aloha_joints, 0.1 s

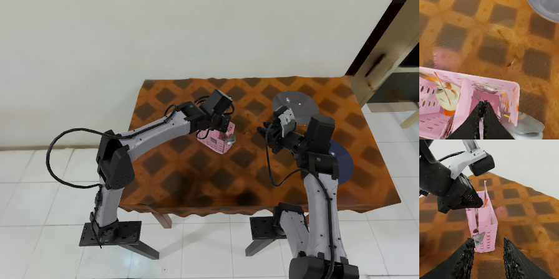R joints -13 44 46 -31 -49 -23, 259 -238 290, 73 60 -32, 63 -77 0, 29. L joints -54 120 111 -41 -15 -22, 367 -111 199, 58 -35 -74, -47 -88 5, 3. Camera -167 -47 870, 55 -2 -83, -3 -100 0
[-0.935, 2.098, 1.944, -0.715, -0.265, -0.377, 0.04, -0.225, 0.763, 0.803, -0.547, -0.850, -0.395, 0.31]

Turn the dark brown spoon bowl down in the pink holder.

[-0.905, 2.084, 1.901, -0.655, -0.211, -0.387, 0.00, -0.225, 0.763, 0.803, -0.547, -0.850, -0.395, 0.32]
